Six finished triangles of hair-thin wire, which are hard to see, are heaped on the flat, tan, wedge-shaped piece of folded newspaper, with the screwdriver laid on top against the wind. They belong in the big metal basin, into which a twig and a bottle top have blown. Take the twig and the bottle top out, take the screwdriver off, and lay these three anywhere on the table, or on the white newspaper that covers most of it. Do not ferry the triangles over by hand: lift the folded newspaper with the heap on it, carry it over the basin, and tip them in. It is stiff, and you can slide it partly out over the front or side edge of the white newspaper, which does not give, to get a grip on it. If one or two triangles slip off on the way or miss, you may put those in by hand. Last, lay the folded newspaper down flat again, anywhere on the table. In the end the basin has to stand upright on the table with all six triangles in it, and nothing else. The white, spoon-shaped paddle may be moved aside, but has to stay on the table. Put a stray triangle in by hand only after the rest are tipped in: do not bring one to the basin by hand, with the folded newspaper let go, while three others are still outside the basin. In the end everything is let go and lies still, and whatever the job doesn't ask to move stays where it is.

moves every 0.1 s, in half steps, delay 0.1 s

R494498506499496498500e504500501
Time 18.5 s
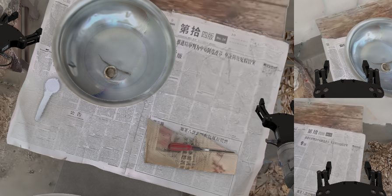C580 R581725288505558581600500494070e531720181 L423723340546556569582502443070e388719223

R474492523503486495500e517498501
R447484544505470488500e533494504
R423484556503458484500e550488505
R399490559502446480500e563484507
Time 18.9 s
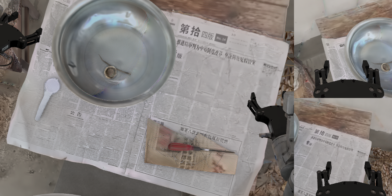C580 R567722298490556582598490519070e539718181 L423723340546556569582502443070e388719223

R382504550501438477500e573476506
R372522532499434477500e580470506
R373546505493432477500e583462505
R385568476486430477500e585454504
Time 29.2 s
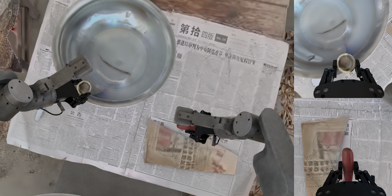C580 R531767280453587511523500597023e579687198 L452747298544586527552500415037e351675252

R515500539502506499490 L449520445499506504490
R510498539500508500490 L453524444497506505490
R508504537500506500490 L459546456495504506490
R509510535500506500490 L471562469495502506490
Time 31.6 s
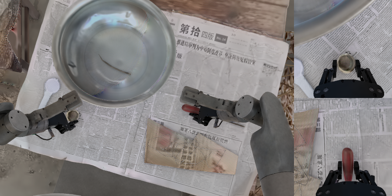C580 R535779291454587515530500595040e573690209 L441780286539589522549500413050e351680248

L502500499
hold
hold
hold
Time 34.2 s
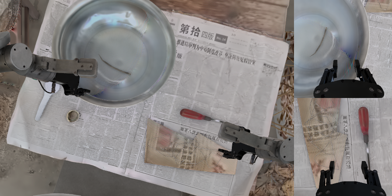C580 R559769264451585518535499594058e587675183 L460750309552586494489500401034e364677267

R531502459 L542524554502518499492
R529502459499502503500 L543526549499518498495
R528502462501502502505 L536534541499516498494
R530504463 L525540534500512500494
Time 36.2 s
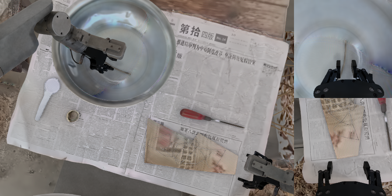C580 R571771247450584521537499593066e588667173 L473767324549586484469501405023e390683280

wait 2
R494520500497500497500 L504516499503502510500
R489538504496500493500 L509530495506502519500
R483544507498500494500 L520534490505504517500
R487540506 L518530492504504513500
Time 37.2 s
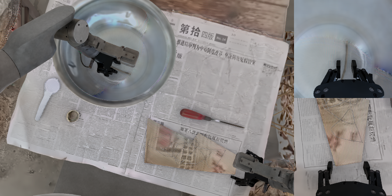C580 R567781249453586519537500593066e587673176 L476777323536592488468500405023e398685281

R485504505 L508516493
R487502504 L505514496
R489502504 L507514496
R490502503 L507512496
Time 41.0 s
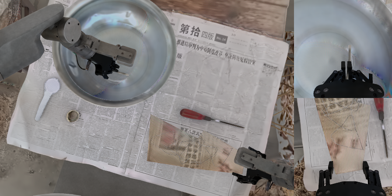C580 R566768251454587519538500593062e589666173 L476762318543589487470500404004e388681281

R499496504 L501496502
R499496504 L501496502
hold
hold
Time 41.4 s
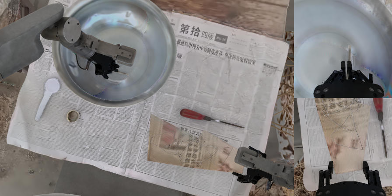C580 R566766251453586519537500593062e589665173 L476761318543589487471500404004e386680280

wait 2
R506480506 L499478484
R515462514501502502490 L495454466500496500496
R519458519503504501490 L496450453503494501496
R518466515 L493456446503494501496
R514468512501502502490 L493460439501494502496
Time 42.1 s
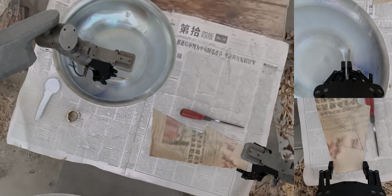C580 R569759254452585520539500592062e589664173 L475751308542590490476500403004e379678278

R510468518501504504490 L490474436501494502496
R512470524 L495486430501494502496
R510470524502504499490 L491494425499494503496
R501474531503504501490 L493498425499494503496
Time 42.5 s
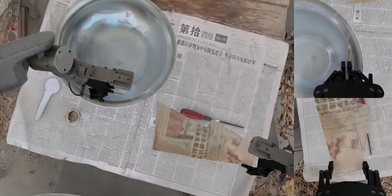C580 R570753258451585522541500591062e589663174 L474748296542591492480500402004e373679274

R492478534501504502490 L491504425501494502496
R489482539 L492506423501494502496
R495488525 L495506451
R491494526500504500490 L497514453498498501496
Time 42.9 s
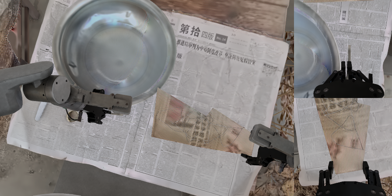C580 R568750265451584523543500590062e589666177 L473749283540591495485501401004e369682269

R486498536 L494522443499494503496e491514484
R480496542502504499490 L492526429497494503496e491518480
R479496545 L491542446499494504496
R477496545500504500490 L495560458499494503496
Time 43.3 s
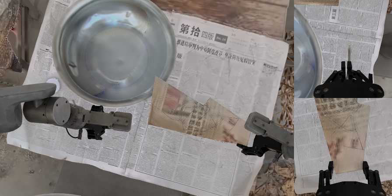C580 R565749272452584525545500589062e589668181 L471754274539592497490501401004e368686266

R479496540 L499556465498496501496
R481496540502504499490 L499562477496496501496
R479496547502506499490 L500572487498496501496
R479496540 L499562492499496503496e511510501
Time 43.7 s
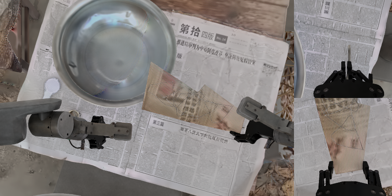C580 R560748282452584526548500588062e588672188 L471768270538592498494501400004e369691262

R481496540500504500490 L501554489e513506506
R483498539e496502535 L502548499501498502496
R482498537e496500533 L501544497
R491498524500502500490 L502530493
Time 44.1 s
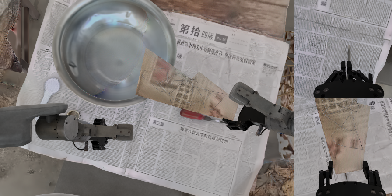C580 R557748289452584527549500587062e587674193 L471776270537593499496500400004e371693262

R492500519 L501518496
R493502517500504500490 L501514496
R491500518 L503512495
R494500514 L503510495
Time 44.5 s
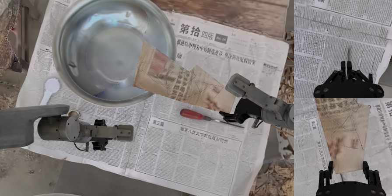C580 R555747293452583528551500586062e586675197 L471779270537593499496500400004e371694262

R495500512 L503508497
R497502509 L501508497e503494510
R496502508 L503508495e503494510
R496502508 L500508500
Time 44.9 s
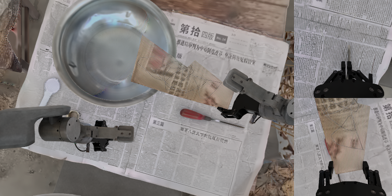C580 R553747295452583529551500586062e585675199 L471780269537593499496500400004e372693262

R496502508499502498490 L499506498
R499504503 L501504497500500500518
L501504497500500500518
L501504496500500500514
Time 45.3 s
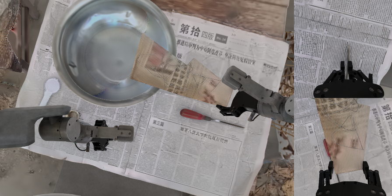C580 R553747296453583529552500586062e585675199 L471780270537593499496501400019e372693263

L503502495
L503502495
hold
hold
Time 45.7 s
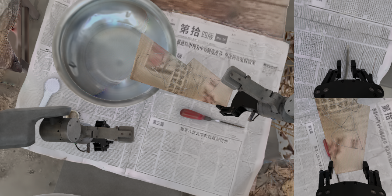C580 R553747296453584529552499586062e584676200 L471781269537593499496500400021e372693263

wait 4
R477500520 L492484502
R454500540 L486468502
R458496534 L487472506
R462496533 L483470507
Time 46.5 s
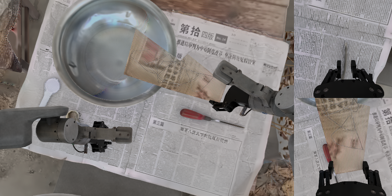C580 R547748300453584528551500586061e583678204 L470777269537593499496500400021e370691262

R456498541501502502490 L477460505500498500500
R458496534 L480468510
R461498536 L472472511501496497507
R453498544 L458466513501494496507
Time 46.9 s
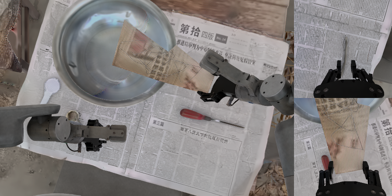C580 R540748307453583529553500585061e579680211 L466771269538592499497500400023e365687262

R457496535 L464474512e465460494
R461496536 L460480513501494497508e465458490
R455500544 L449476516501492497508
R457496535503500501490 L452484515500492500505
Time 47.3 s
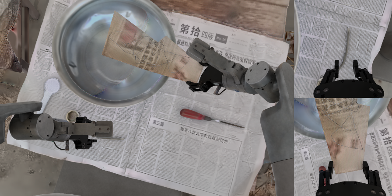C580 R529748316453583529552500585061e574681219 L456765272541591501502500400034e356678258

R458496534 L456482514501492497508
R455498542 L447478513501492496508
R457496535 L454484513501494497505
R467494529508500491490 L452482513501492497508
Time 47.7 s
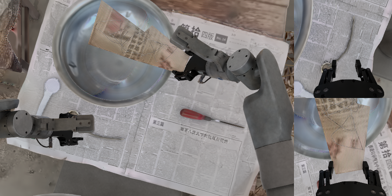C580 R521748322454583531553498585061e569683225 L448762274544590503507501400042e349668252

R470494532516502484490 L442476514501490496508
R467488521520498483490 L428474519501490497512
R480492509519496481490 L430474518501490497509
R490496503519496481490 L433474519501488496512
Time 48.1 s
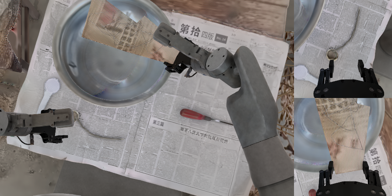C580 R517746327464584541551481584061e568684226 L437757277546588506512500401055e344659246

R494496502516498484490 L438476518501490496508
R495498497509498489490 L454484513502494499505
R496498499510498491490 L461488510500494500507
R496496501512500490490 L467488508499494498507
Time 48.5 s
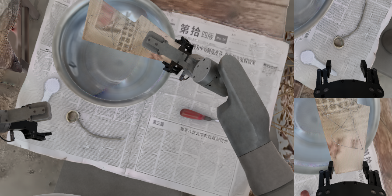C580 R517746327473582550548466581061e568684223 L427753279549587509518500402066e340649239

R496498499508500491490 L468490510
R496498499506498494490 L475492506500496500500
R498498501505498494490 L480494504
R498498501509498489490 L488496502
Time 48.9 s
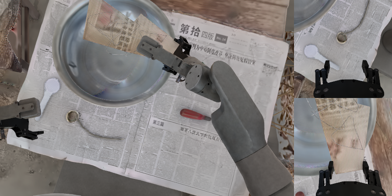C580 R516745327476581553546461580061e569685222 L423751280549587510520500402068e340646237

R497494505518498484490 L494498502
R492494502519498481490
R493498498517498482490
R490496501517498482490
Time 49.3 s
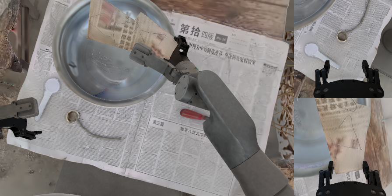C580 R516744329488575565537442573061e569686221 L423751280549587510520500402068e340645236

R492496501517498482490
R490494501519496481490
R490496501519498481490
R491500499510498491490
